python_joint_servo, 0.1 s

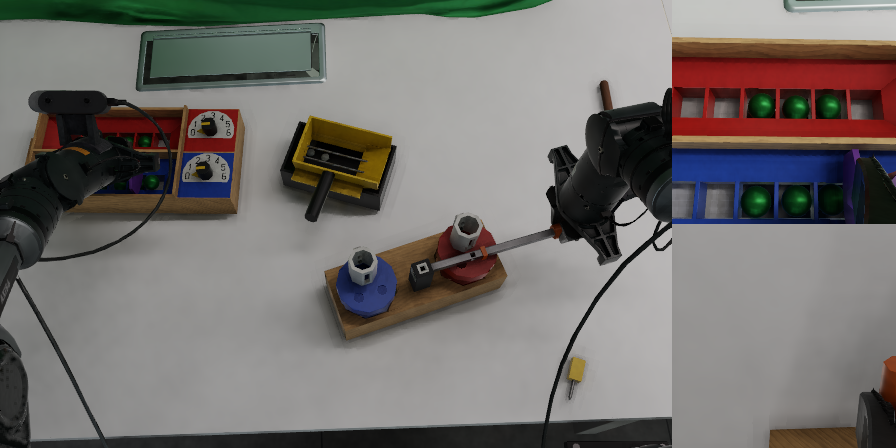R joints 5 93 -63 0 63 85, 292 -255 100, 0 -1 -100, -97 -24 0, 17. L joints 7 94 -56 -22 17 27, 424 308 118, 64 -5 -76, -7 -100 1, 14. Camera -13 15 858, 39 2 -92, -4 -100 -4
right.servo_j([0.093, 1.628, -1.099, -0.003, 1.103, 1.484])
right.gripper.move(0.017)
left.servo_j([0.123, 1.644, -0.974, -0.386, 0.294, 0.468])
left.gripper.move(0.014)

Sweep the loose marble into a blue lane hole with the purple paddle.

right.servo_j([0.105, 1.622, -1.093, 0.000, 1.101, 1.503])
right.gripper.move(0.003)
left.servo_j([0.074, 1.637, -0.964, -0.273, 0.275, 0.327])
left.gripper.move(0.000)
